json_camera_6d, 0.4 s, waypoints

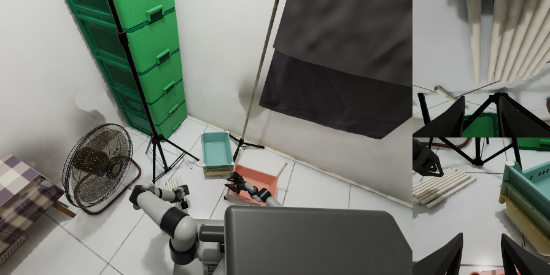R 136 287 1186, -79 -3 61, 46 -70 56, 39. L -179 364 1276, -17 18 97, -94 25 -22, 35. Camera 1346, 0 -62 -78
{"right": {"position": [0.136, 0.287, 1.186], "rotation": [-0.412, -0.718, -0.561, 0.456, -0.695, 0.556], "gripper": 0.039}, "left": {"position": [-0.179, 0.364, 1.276], "rotation": [0.277, 0.952, -0.127, -0.945, 0.246, -0.216], "gripper": 0.035}}

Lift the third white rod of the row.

{"right": {"position": [0.119, 0.300, 1.168], "rotation": [-0.429, -0.688, -0.585, 0.382, -0.726, 0.572], "gripper": 0.040}, "left": {"position": [-0.174, 0.378, 1.309], "rotation": [0.271, 0.954, -0.128, -0.949, 0.242, -0.203], "gripper": 0.034}}
